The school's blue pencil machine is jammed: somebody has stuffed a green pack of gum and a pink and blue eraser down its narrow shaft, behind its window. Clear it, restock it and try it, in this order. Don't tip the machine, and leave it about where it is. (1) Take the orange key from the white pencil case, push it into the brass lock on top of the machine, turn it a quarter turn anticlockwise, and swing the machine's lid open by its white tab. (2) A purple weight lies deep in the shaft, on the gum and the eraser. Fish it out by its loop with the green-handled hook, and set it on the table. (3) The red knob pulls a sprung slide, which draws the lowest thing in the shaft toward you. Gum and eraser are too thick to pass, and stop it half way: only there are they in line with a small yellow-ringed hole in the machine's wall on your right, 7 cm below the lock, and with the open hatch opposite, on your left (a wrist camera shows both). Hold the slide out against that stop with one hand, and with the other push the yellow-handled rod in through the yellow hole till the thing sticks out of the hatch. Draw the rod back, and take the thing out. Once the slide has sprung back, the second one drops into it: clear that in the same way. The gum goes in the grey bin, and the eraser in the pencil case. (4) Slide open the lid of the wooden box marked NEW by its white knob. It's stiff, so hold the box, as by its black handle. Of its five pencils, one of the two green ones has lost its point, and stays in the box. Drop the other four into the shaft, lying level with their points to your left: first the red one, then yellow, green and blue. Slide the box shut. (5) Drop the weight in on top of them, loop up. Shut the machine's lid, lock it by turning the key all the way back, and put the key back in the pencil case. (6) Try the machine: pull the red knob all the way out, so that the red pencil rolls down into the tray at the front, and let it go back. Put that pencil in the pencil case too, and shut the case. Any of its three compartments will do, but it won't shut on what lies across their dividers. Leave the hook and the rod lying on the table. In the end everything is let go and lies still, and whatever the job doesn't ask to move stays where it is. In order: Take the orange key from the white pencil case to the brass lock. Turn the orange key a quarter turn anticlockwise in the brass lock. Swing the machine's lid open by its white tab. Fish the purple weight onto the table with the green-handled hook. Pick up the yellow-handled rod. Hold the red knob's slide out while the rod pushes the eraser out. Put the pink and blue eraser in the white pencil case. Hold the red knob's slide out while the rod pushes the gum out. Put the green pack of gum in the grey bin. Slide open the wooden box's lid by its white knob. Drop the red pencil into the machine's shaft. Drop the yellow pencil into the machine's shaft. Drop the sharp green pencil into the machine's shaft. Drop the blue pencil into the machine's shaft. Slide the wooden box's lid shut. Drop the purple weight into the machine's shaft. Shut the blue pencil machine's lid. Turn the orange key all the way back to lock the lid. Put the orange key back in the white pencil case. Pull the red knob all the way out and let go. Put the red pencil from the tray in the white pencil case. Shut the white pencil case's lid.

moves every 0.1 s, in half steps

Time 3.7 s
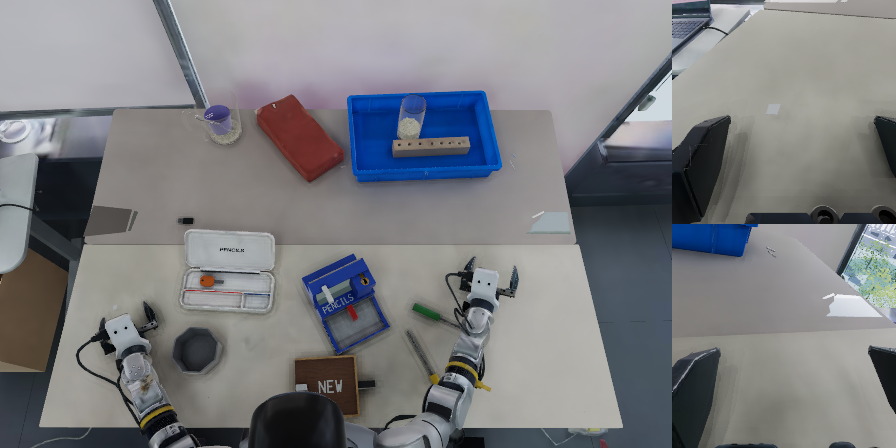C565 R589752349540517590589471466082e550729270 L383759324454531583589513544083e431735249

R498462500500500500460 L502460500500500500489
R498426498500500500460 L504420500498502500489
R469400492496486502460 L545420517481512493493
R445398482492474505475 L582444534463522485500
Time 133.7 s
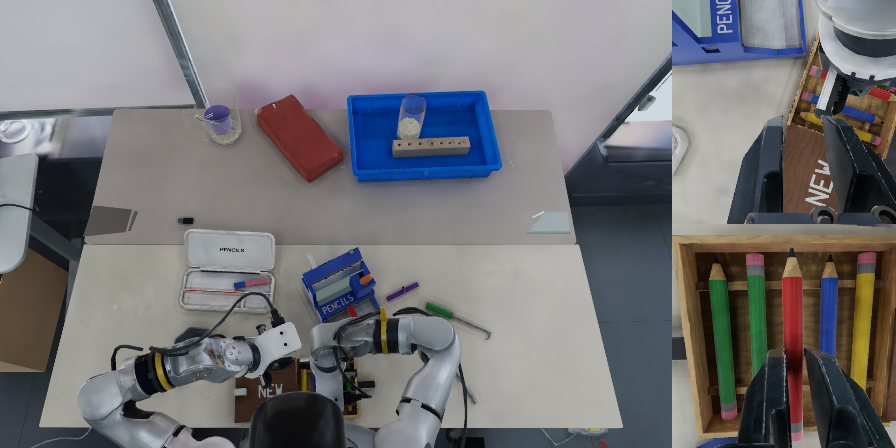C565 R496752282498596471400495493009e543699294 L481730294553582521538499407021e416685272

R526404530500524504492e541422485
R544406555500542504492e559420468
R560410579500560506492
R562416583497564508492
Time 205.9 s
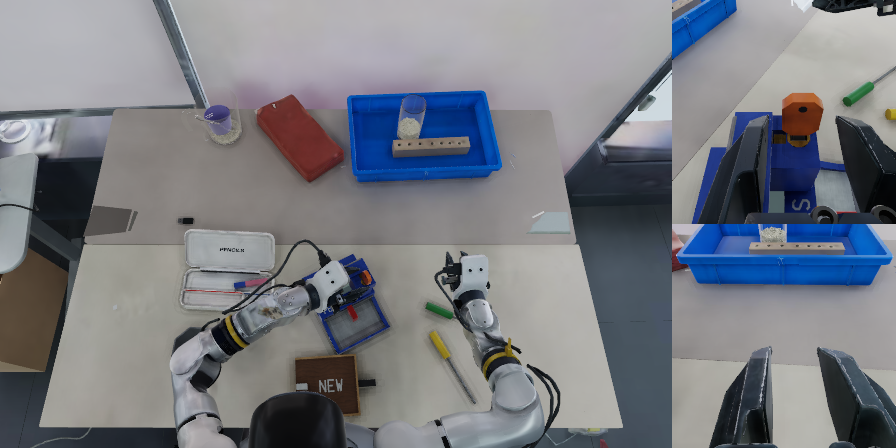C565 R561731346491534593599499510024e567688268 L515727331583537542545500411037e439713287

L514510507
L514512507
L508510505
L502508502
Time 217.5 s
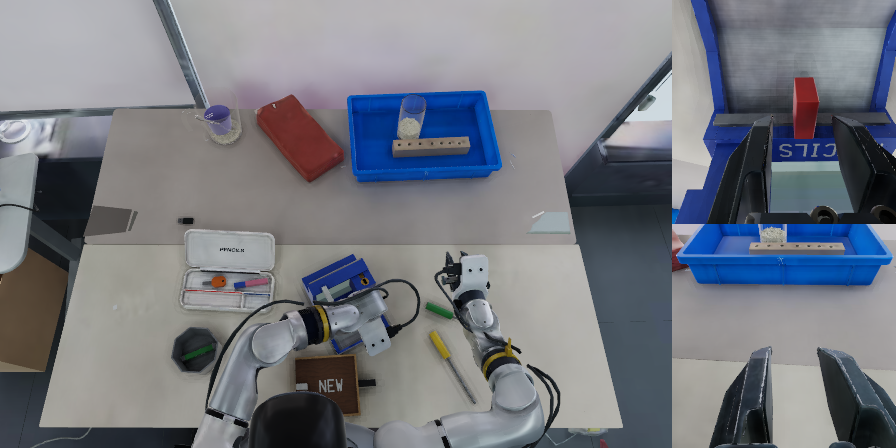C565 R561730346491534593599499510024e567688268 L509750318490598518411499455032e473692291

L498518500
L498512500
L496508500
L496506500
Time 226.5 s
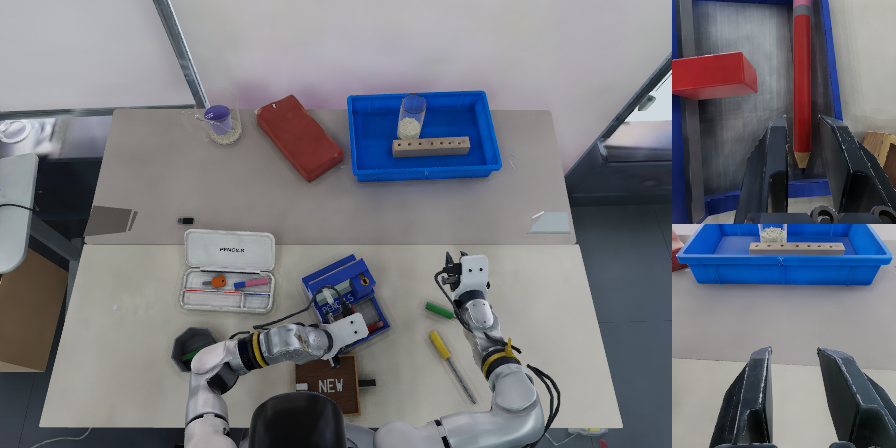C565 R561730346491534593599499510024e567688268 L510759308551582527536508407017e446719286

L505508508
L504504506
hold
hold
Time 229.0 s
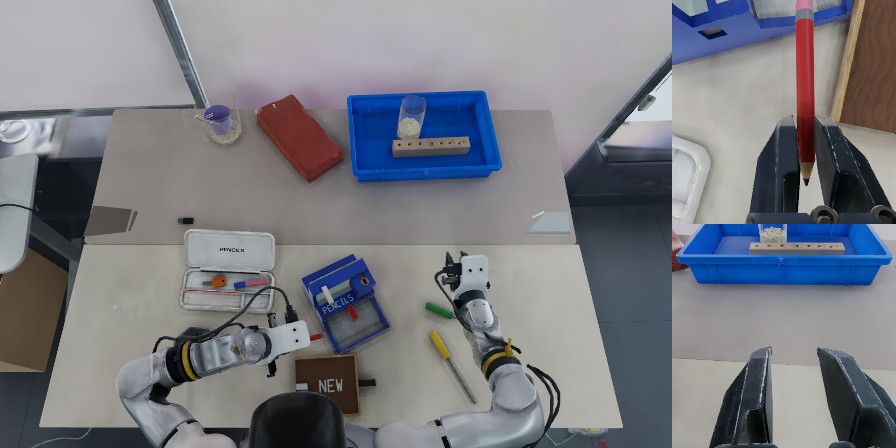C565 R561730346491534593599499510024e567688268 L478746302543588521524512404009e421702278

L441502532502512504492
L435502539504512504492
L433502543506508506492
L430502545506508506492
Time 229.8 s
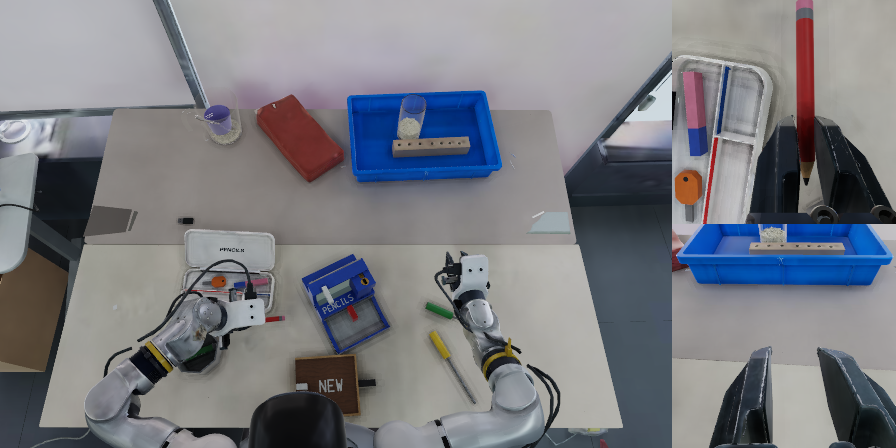C565 R561730346491534593599499510024e567688268 L455747314540590516511513401009e414695270

L422500544505508508492
L420500544503506508492
L423500542503506508492
L427500541504506506492
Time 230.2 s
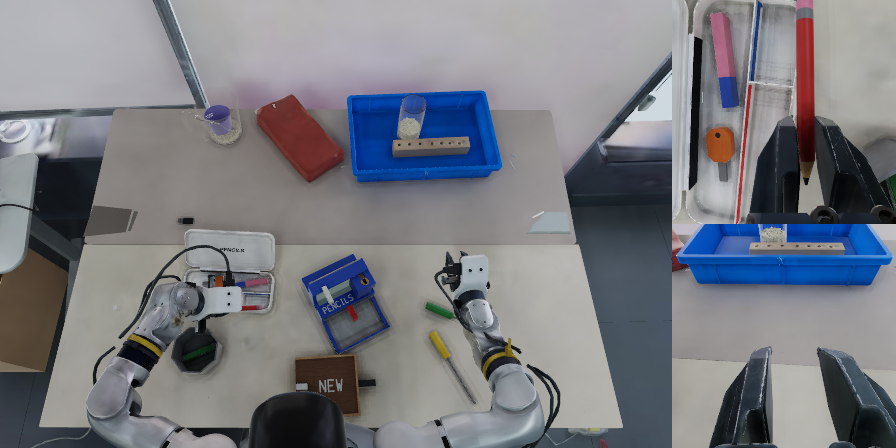C565 R561730346491534593599499510024e567688268 L443748321537592515506514401009e415696270

L448498528504504504492
L456498525504504504492
L460496521504504504492
L460496523
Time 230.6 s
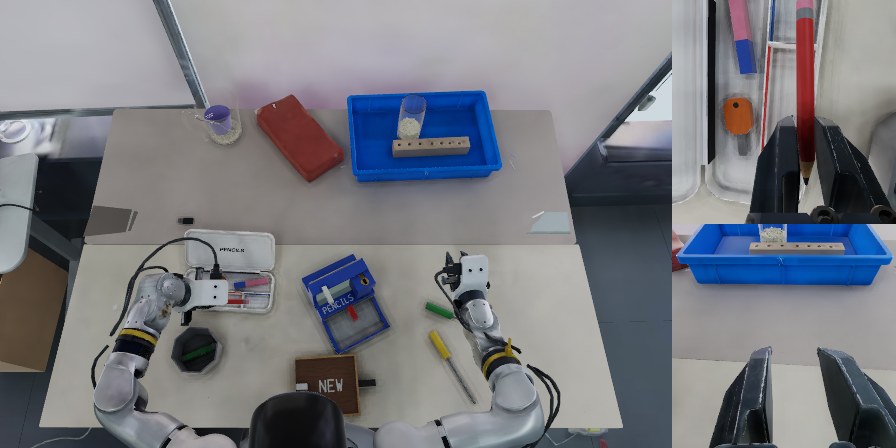C565 R561730346491534593599499510024e567688268 L436749325535593514502515401009e416697273

L464496519
L471496516502500502492
L475496514
L477494512502500502492
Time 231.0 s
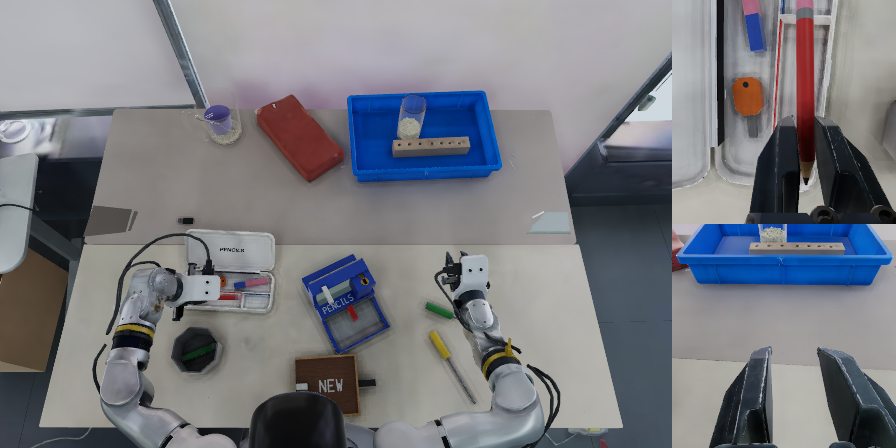C565 R561730346491534593599499510024e567688268 L432749327534593514501515401009e418698275

L477496510502500502492
L479494512
L481496511504500502492
L487494507
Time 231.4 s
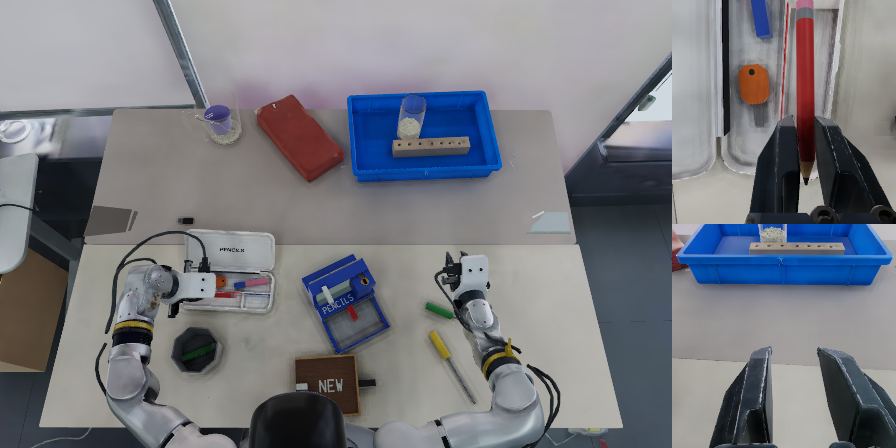C565 R561730346491534593599499510024e567688268 L429749328533593514500515401009e419699277

L492494505
L494494504
L494494504
L494494504
L494494504
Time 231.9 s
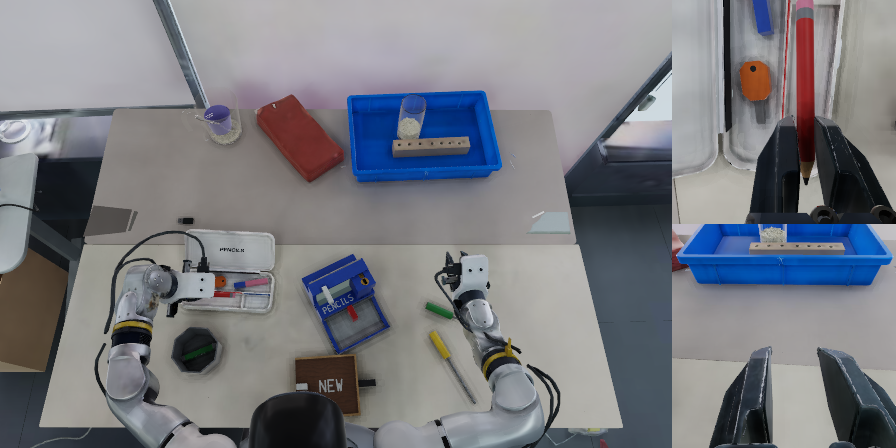C565 R561730346491534593599499510024e567688268 L429749328533593515500516401009e419698277

L496496504
hold
hold
hold
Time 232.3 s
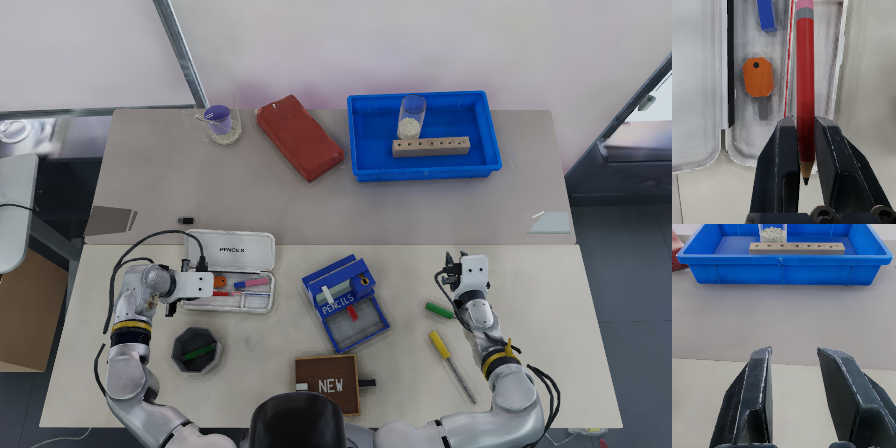C565 R561730346491534593599499510024e567688268 L428749329532593515500516401009e419698277

hold
L500510500500502502492
L500520500
L500524500500502504492
L500526496
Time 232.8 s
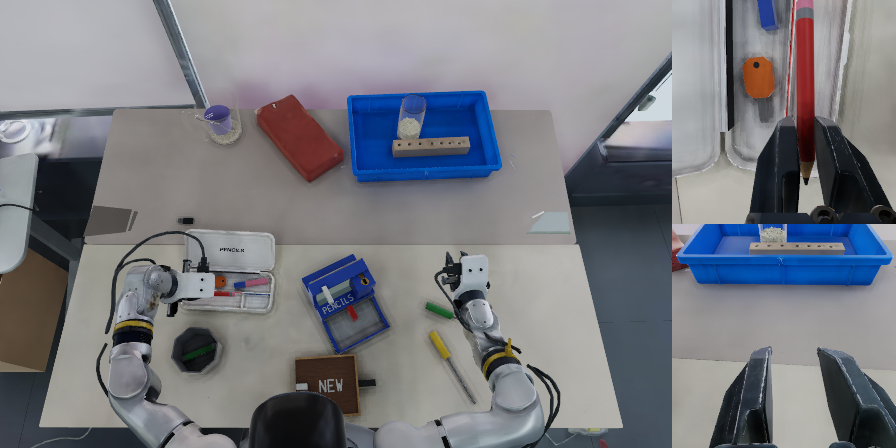C565 R561730346491534593599499510024e567688268 L428751329532593516500517401009e420699277

L500522496498500504492
L502522496
L502522498
L500522498
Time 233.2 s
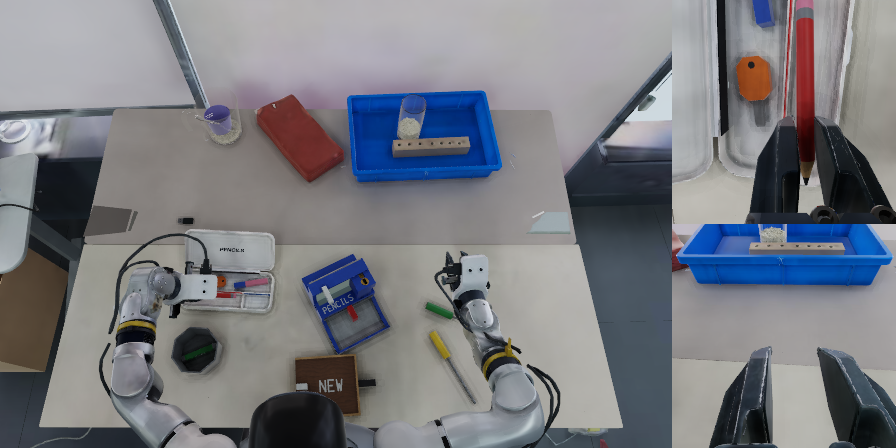C565 R561730346491534593599499510024e567688268 L429753329531594516500517401009e420700278

L498516498
L498510496
L500508496
L500508496
L500506496
L500506496
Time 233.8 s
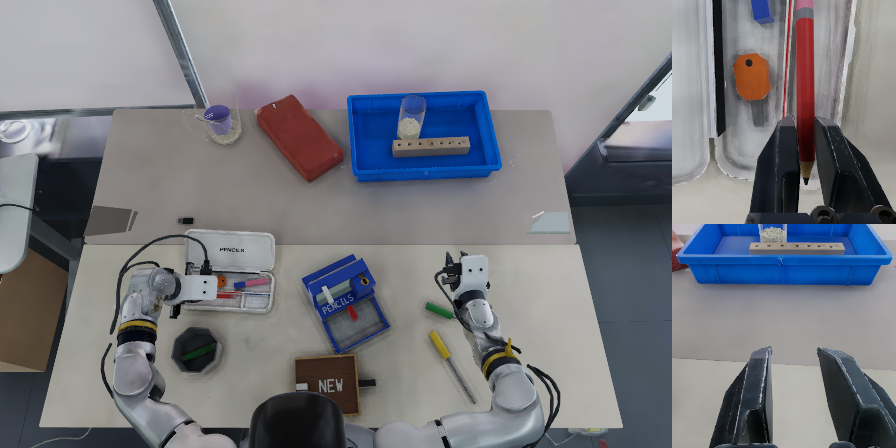C565 R561730346491534593599499510024e567688268 L428755329531594516500517401009e421701278

L500504496
L500504498
hold
hold
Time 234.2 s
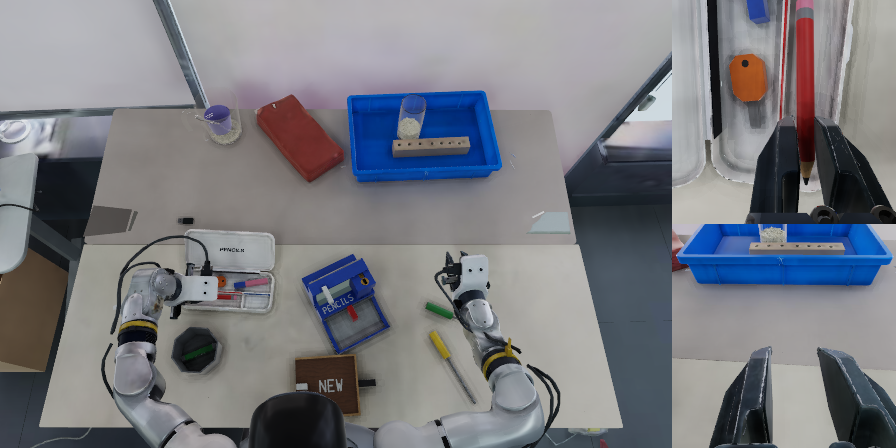C565 R561730346491534593599499510024e567688268 L428755329531594515499516401009e421701278

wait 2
L500500500500500500514
L500500500500500500508
L500500500500500500505
hold
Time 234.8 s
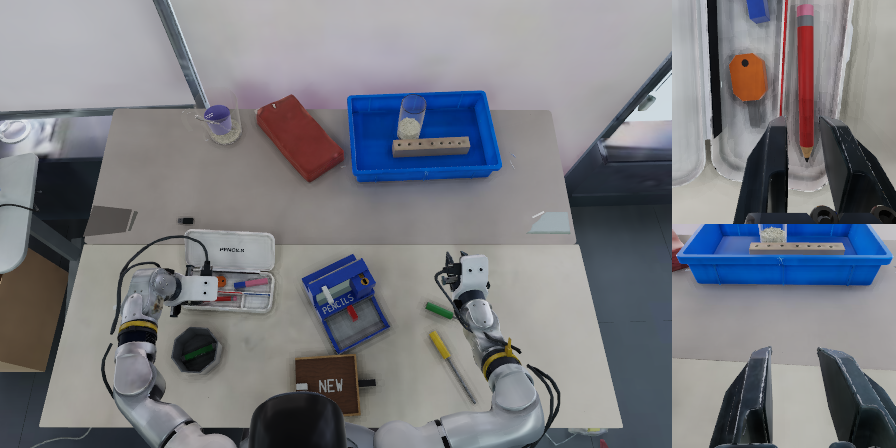C565 R561730346491534593599499510024e567688268 L428755329530594515499516401017e421701278

hold
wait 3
L504468500500496500500
L508436503500494500500
L537440519503468492500
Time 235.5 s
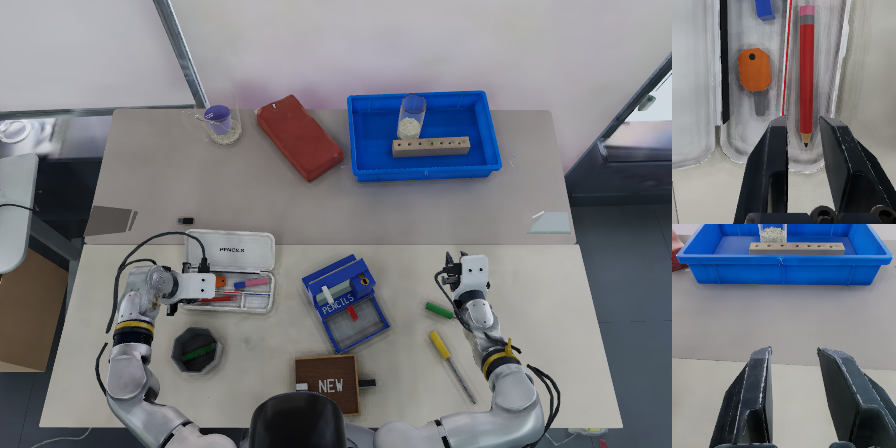C565 R561730346491534593599499510024e567688268 L428749329529594516503516401017e420698277

L562460535503442484500
L573480542504424480500
L573484544504420478500
L575488542502420478500
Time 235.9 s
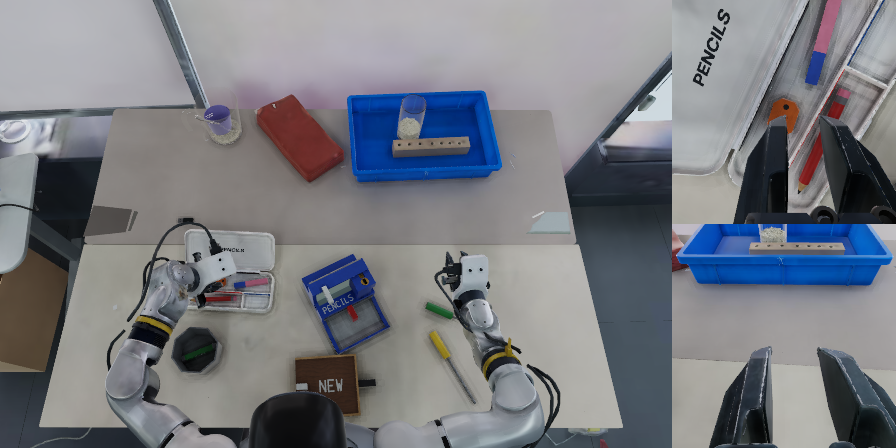C565 R561730346491534593599499510024e567688268 L440747336528591531544516412017e421698279

L573486544502420478500
L571484543502418480500
L565482541502418480500
L561482541502418480500
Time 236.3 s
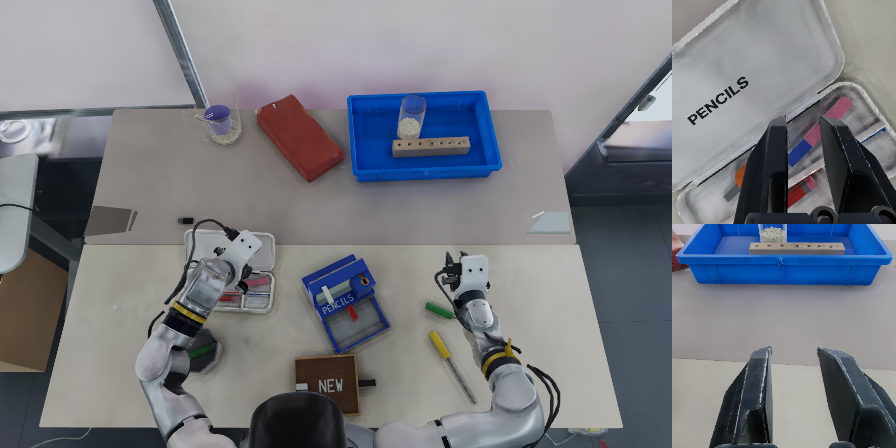C565 R561730346491534593599499510024e567688268 L454745345520587545581511443017e431703286

L557484538502416480500
L559488537500418478500
L551486538500418478500
L518490525499444488500
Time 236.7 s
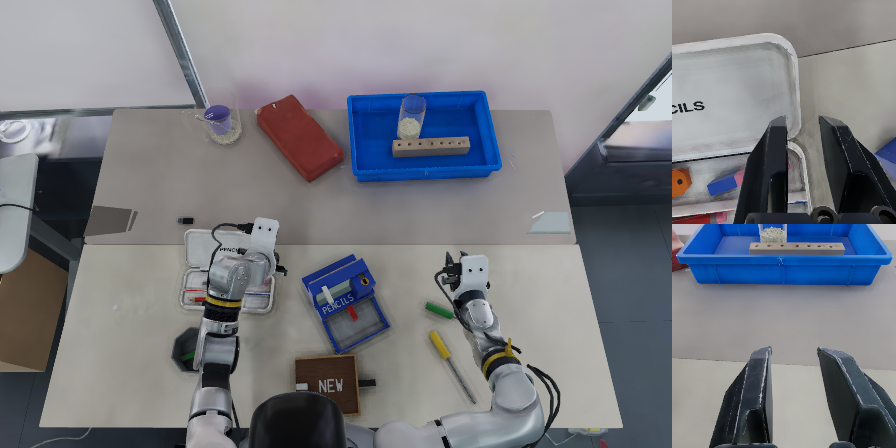C565 R561730346491534593599499510024e567688268 L467745350508586550599500485017e448709291

L501490514502472496500
L485488511506490502500
L501486508506500502500
L504488506
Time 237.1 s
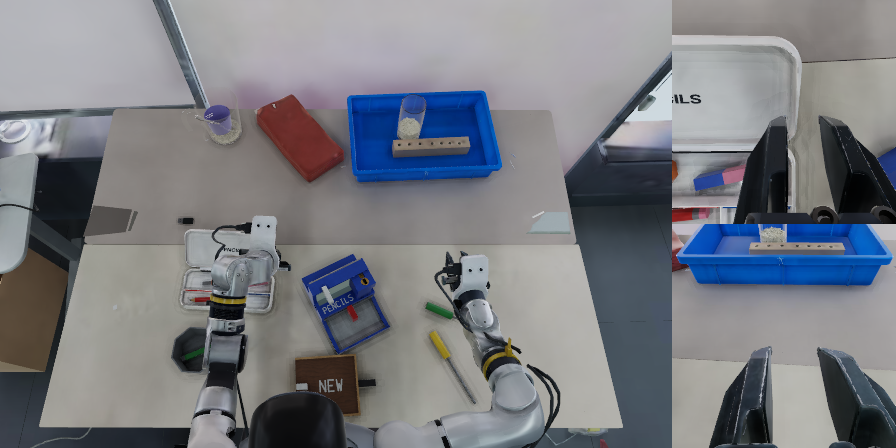C565 R561730346491534593599499510024e567688268 L466745351505586551600498494017e451709291

L504488506
L504490504
L502492504
L502494502
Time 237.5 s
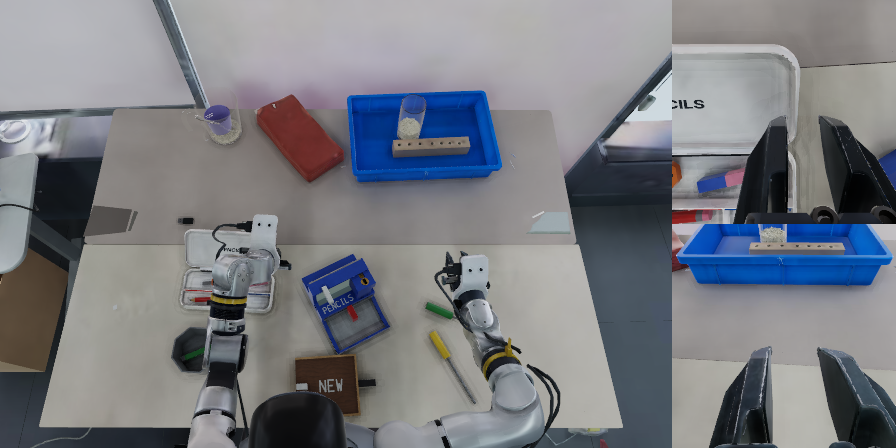C565 R561730346491534593599499510024e567688268 L466744352504585552600500493017e452709292

hold
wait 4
L499512508
L499520514
L495528516
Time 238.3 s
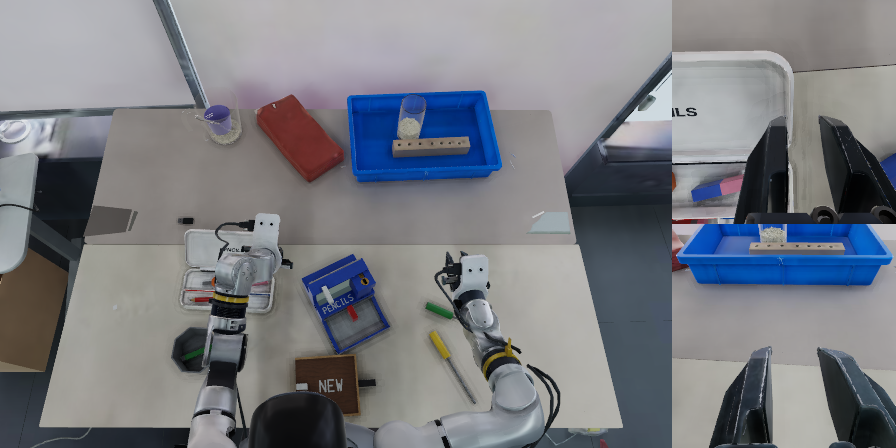C565 R561730346491534593599499510024e567688268 L467745353505585552600499492017e452708292

L491526513
L491516509
L491512509
L491514509
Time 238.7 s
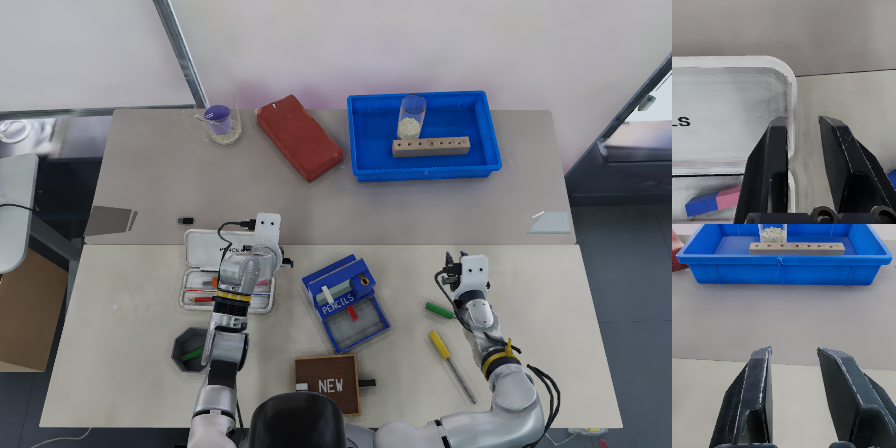C565 R561730346491534593599499510024e567688268 L467748355505585552600499492017e452707292

L491516509
L491516507
L493514510
L496510506
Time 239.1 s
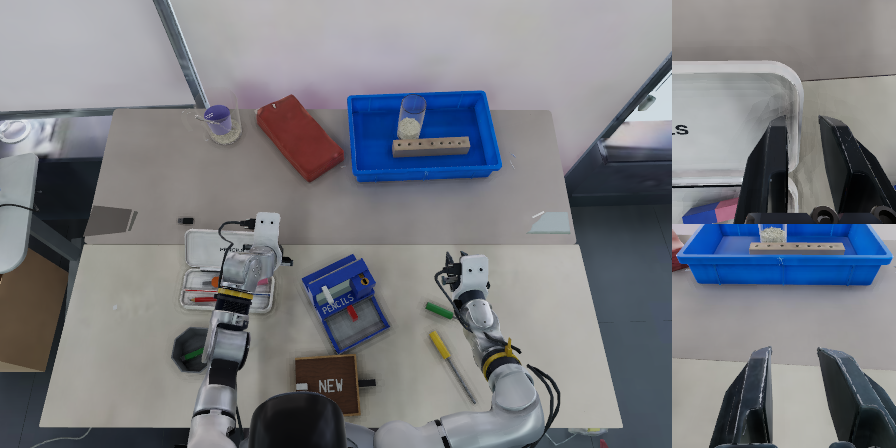C565 R561730346491534593599499510024e567688268 L466750356504585552600500493017e453706293

L496506504
L496504500
L496504500
L496504500
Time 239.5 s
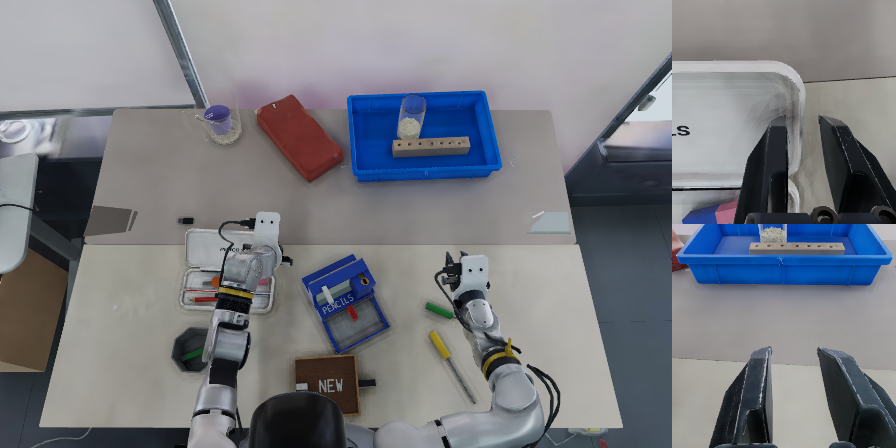C565 R561730346491534593599499510024e567688268 L466750357504585552600500493017e453705293

L496504500
L498502500
L496504498
hold
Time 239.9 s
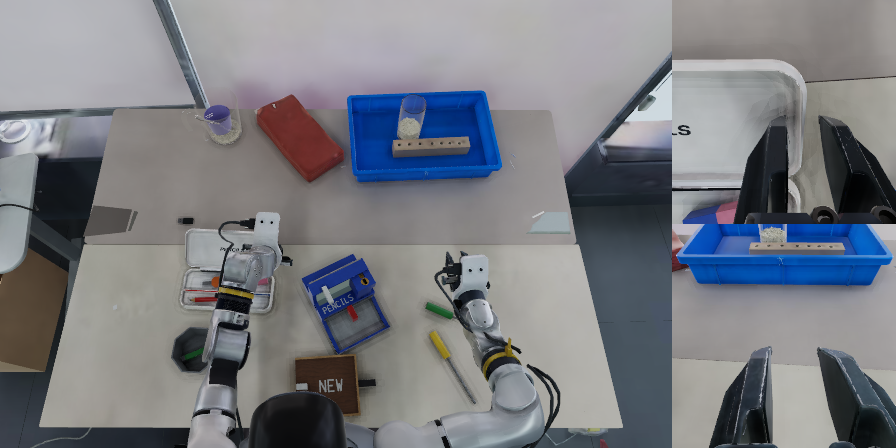C565 R561730346491534593599499510024e567688268 L466750357504585552600500493017e453705293

hold
hold
hold
L500498500500498498483
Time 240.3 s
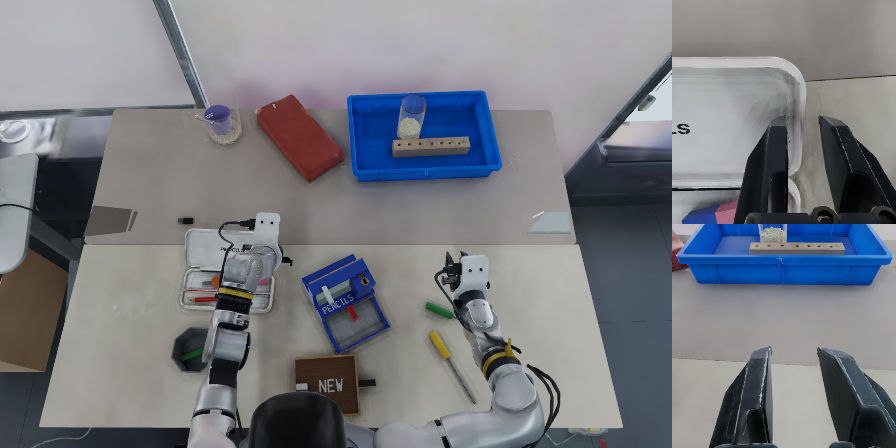C565 R561730346491534593599499510024e567688268 L466750356504585552600500493012e453706293

L500500500500498498483
L500500500500498498495
hold
L502498498506500498500
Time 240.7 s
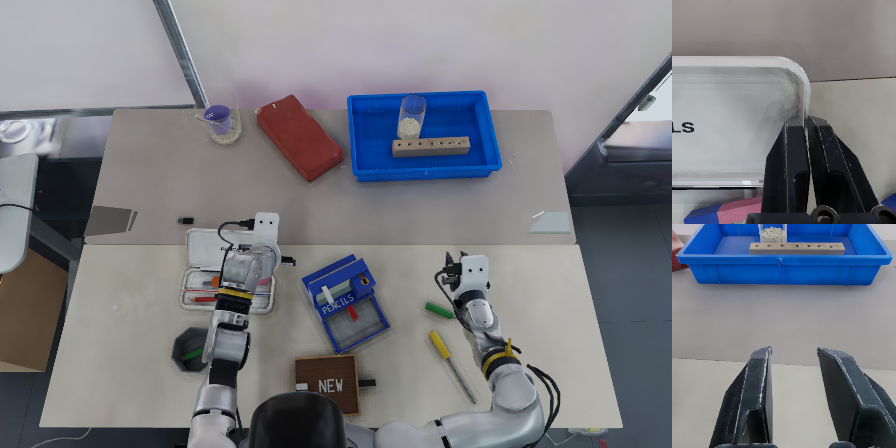C565 R561730346491534593599499510024e567688268 L466750357503585553600500494003e452707292

L500494496512500499500
L500492494518500497499
L503486492522502498499
L501484490532502498499
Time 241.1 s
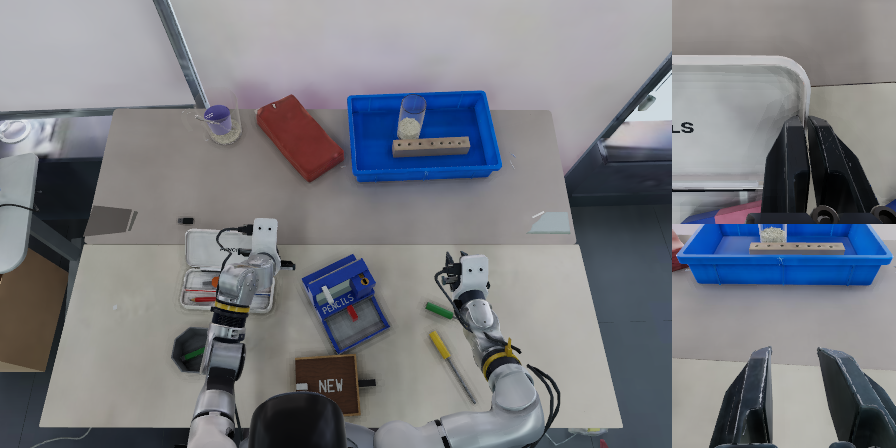C565 R561730346491534593599499510024e567688268 L466749356504578563600500494003e449716288

L501480486538500497499
L503476486544500497499
L501482482542500499499
L503480484544502499499
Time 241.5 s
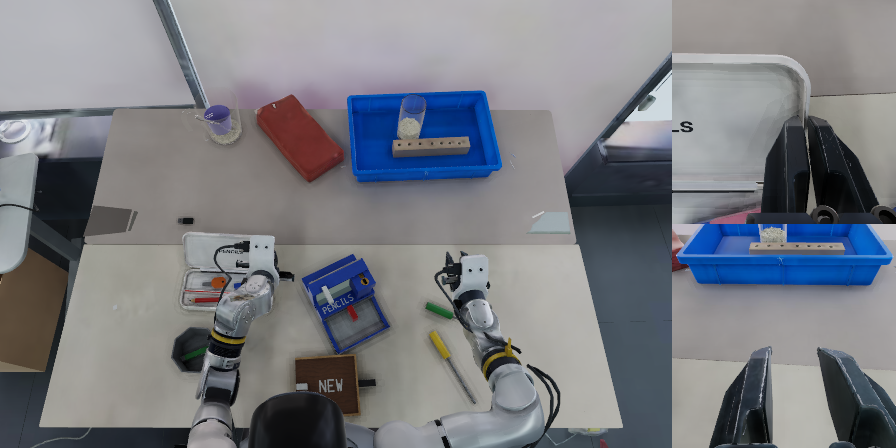C565 R561730346491534593599499510024e567688268 L465747353506560580600499494003e446727279

L501482484544500499499
L501486490530500500499
L501488490526500500499
L501492488528500500499
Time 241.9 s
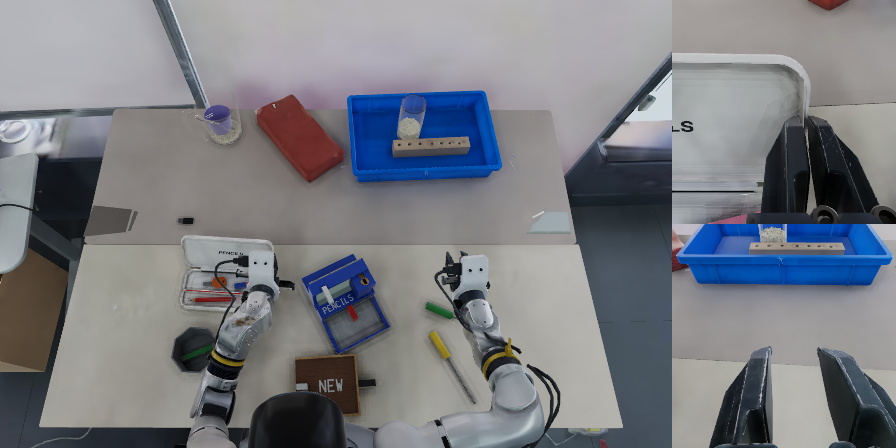C565 R561730346491534593599499510024e567688268 L466745351506544589600499493003e443733271

L499490488530500500499
L499490488530500500499
L499492488530500500499
L497492488530498500499
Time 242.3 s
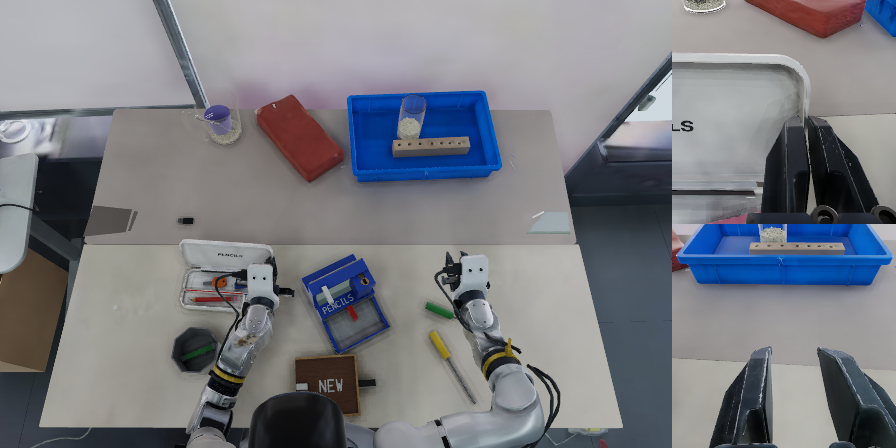C565 R561730346491534593599499510024e567688268 L466744349507528596600499493003e442736264

L499494492520498502499
L498496498510498501499
hold
hold
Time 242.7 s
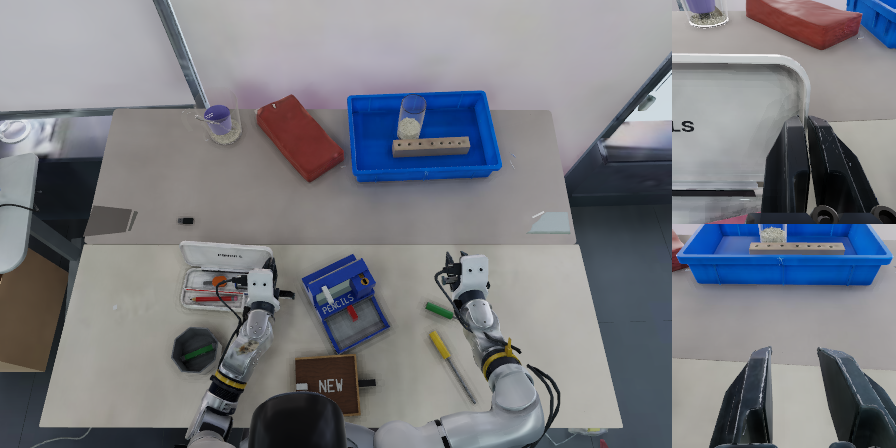C565 R561730346491534593599499510024e567688268 L466744348507523597600500493003e442737262

hold
L498500498502500500514
L498500500500500500511
L498500500500500500507
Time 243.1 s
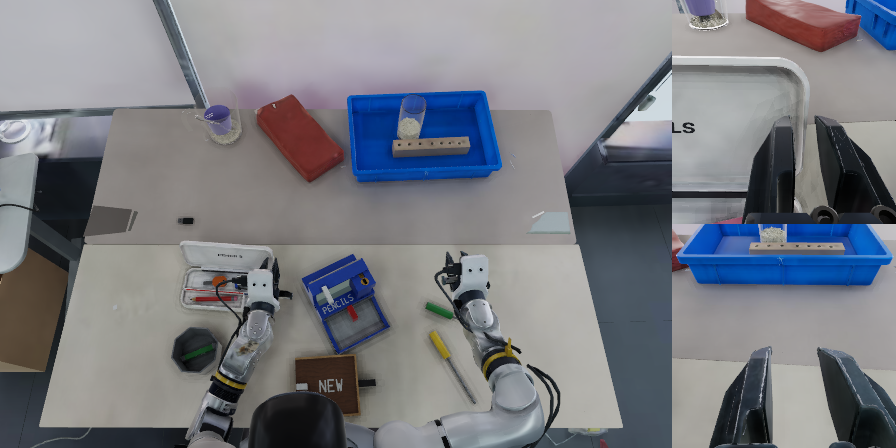C565 R561730346491534593599499510024e567688268 L466743348507522597600500493013e442737262

hold
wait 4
L500498480
L497492462
L495474462484500501500
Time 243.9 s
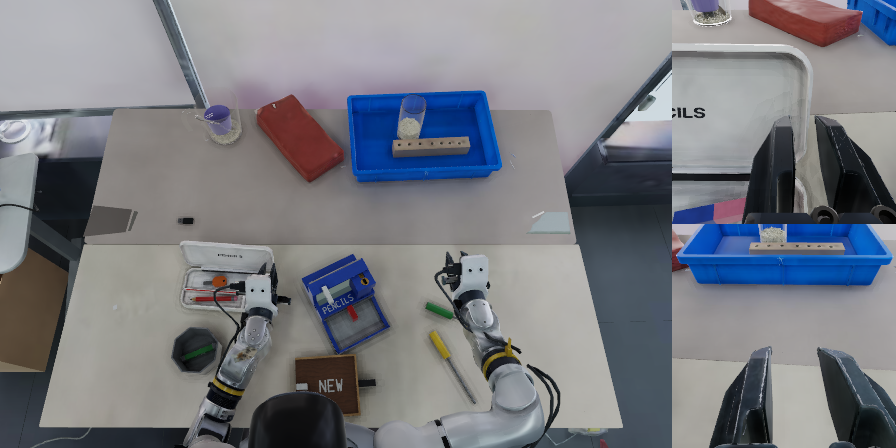C565 R561730346491534593599499510024e567688268 L465743345506523597600500494013e441737260

L492458469470502502500
L490456479454502501500
L485458483446502502500
L483464489442502504500
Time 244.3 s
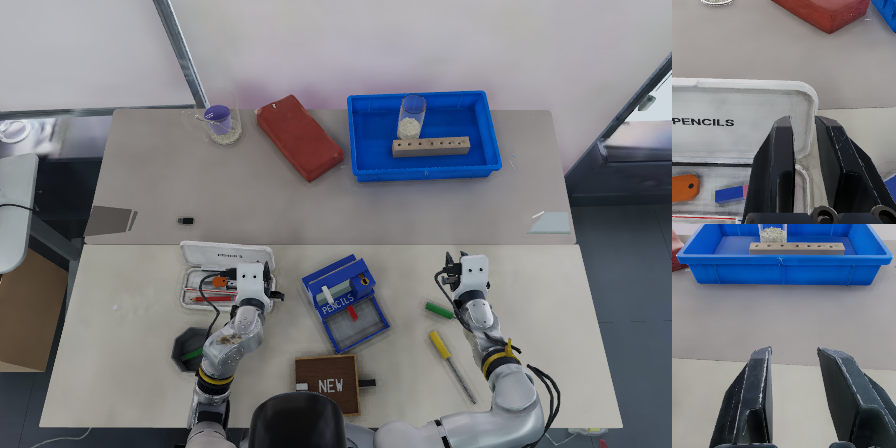C565 R561730346491534593599499510024e567688268 L462732343504545589600500496013e441732270

L479474488438506503500
L465496507442506504500
L464500525450508498500
L469510542460504497500
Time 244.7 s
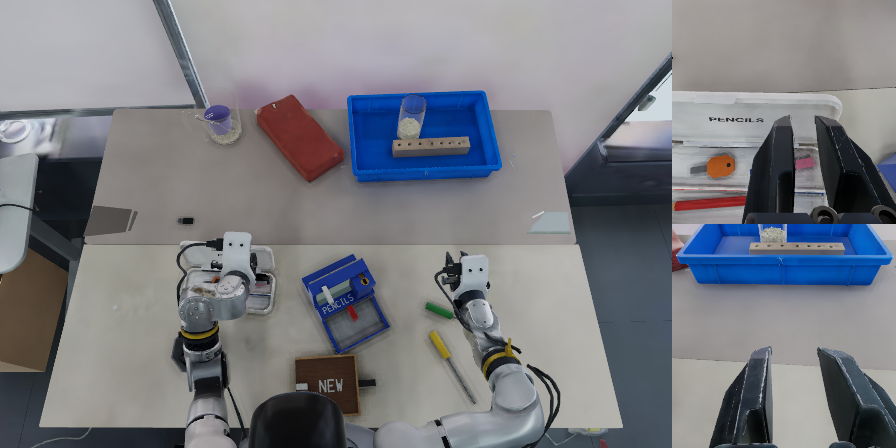C565 R561730346491534593599499510024e567688268 L456728346504569573600501494013e442717285

L468518548466504497500
L460522555470500502500e470396526
L453518559472498504500e490380527
L467518538480496502500
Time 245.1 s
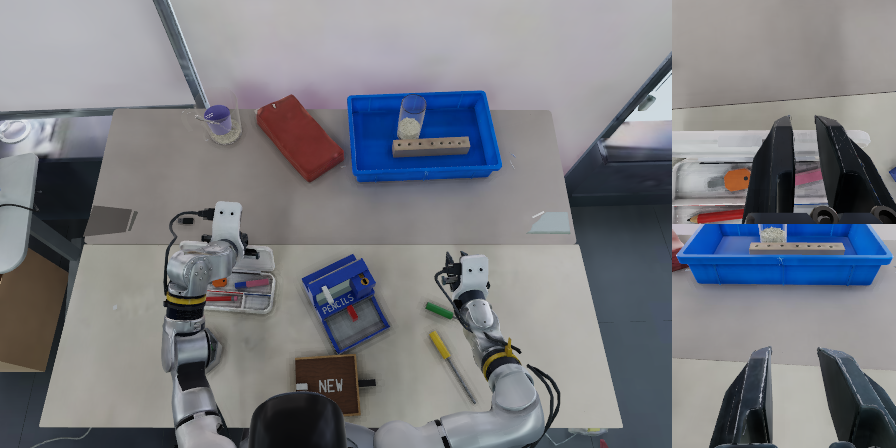C565 R561730346491534593599499510024e567688268 L451728355506580560600499492013e438700290

L475522512488496503500
L484514501
L492498501
L494496502
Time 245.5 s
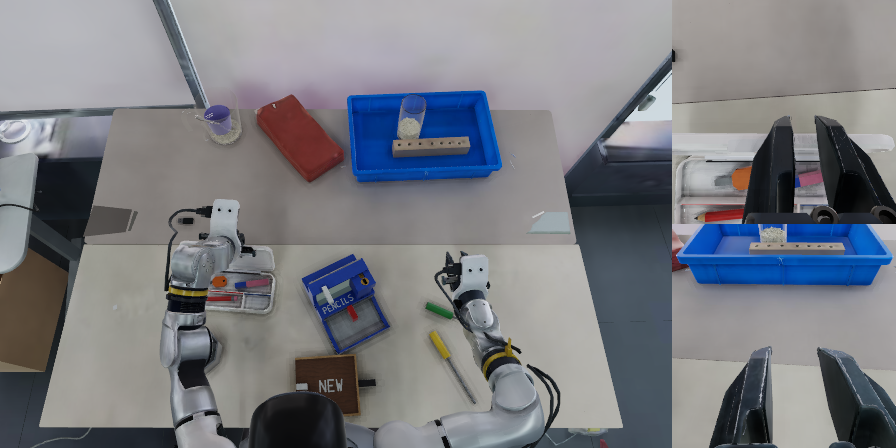C565 R561730346491534593599499510024e567688268 L449731356504582557600500492013e439697291

L496492504
L498494502
L498494502
hold
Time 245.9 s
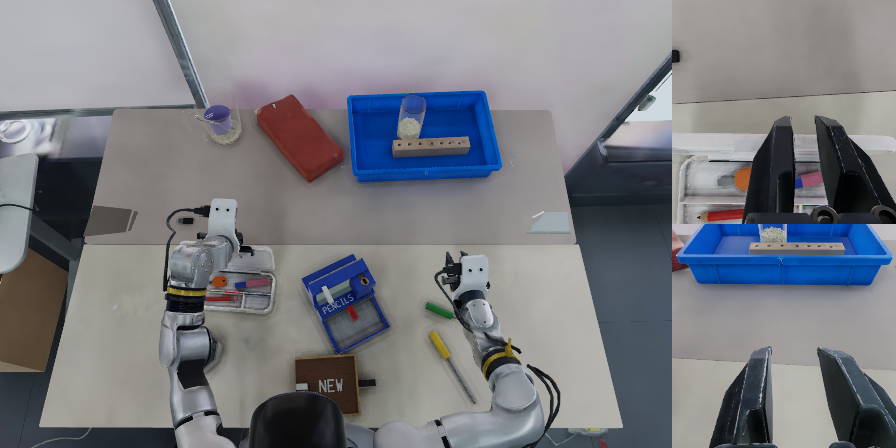C565 R561730346491534593599499510024e567688268 L448731356504582557600500493013e439697291

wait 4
L502514506
L503528512
L501540518
L500544520
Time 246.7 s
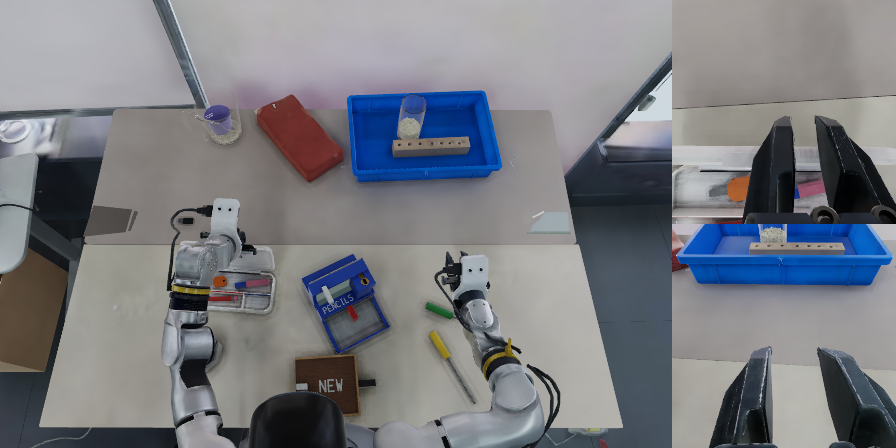C565 R561730346491534593599499510024e567688268 L449735358505582557600498493013e440697292

L498544520
L496542520
L494522498
L488502475
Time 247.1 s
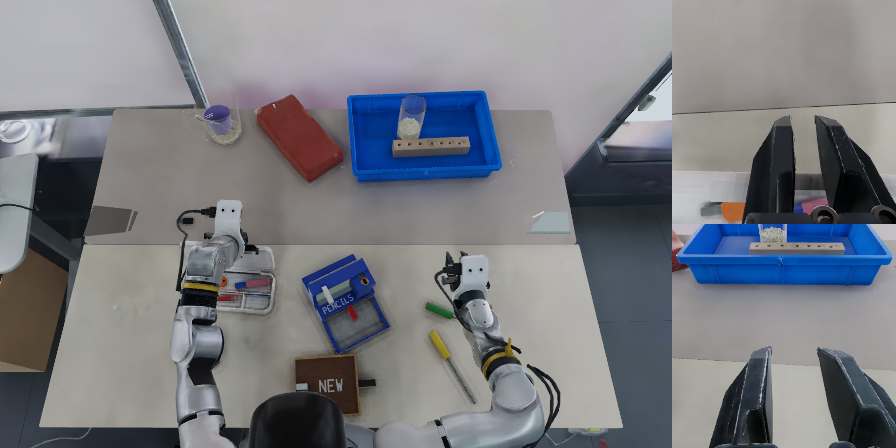C565 R561730346491534593599499510024e567688268 L448740360504582557600499494013e442699292

L496482446
L507474428
L510474443
L506480442
